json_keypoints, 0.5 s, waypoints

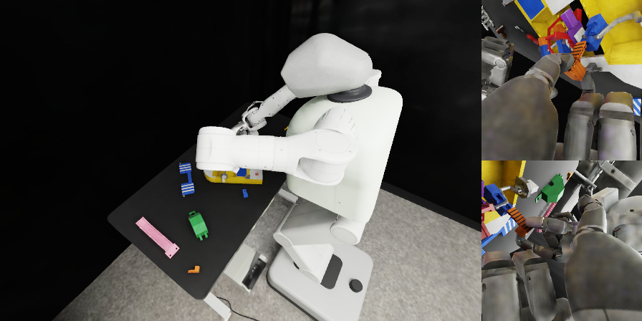R 433 19 145, -35 72 -60, -94 -27 22, 92, tips -62 -46 199, -62 -158 197, -24 -79 96, -4 -83 91, 16 -88 80. L 465 68 113, 8 -53 -84, 82 52 -26, 18, tips -42 81 195, -42 107 195, -25 76 100, -5 79 94, 14 83 85. Camera -22 656 935, 36 -57 -74, -84 -54 0
{"right": {"points": [474.5, -67.5, 216.6, 485.0, 34.0, 132.2, 380.0, 3.6, 157.0], "thumb": [-61.9, -46.0, 198.7], "index": [-62.2, -157.7, 197.0], "middle": [-23.9, -78.6, 96.1], "ring": [-4.3, -82.7, 90.5], "little": [16.4, -88.1, 79.7]}, "left": {"points": [456.0, 131.6, 214.4, 480.7, 77.5, 108.5, 449.5, 57.6, 118.2], "thumb": [-41.8, 80.7, 194.6], "index": [-42.2, 107.5, 194.9], "middle": [-24.9, 76.5, 99.5], "ring": [-4.7, 78.7, 94.2], "little": [14.1, 82.5, 84.6]}}

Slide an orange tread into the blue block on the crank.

{"right": {"points": [474.4, -67.5, 216.4, 486.2, 34.5, 131.7, 378.5, 3.2, 157.2], "thumb": [-61.8, -46.3, 198.7], "index": [-61.9, -157.2, 197.2], "ring": [-4.3, -82.5, 90.7], "little": [16.3, -88.2, 79.6]}, "left": {"points": [453.7, 131.2, 208.6, 470.8, 72.4, 105.0, 454.4, 62.1, 110.1], "thumb": [-41.8, 80.7, 194.7], "ring": [-4.8, 78.7, 94.1]}}
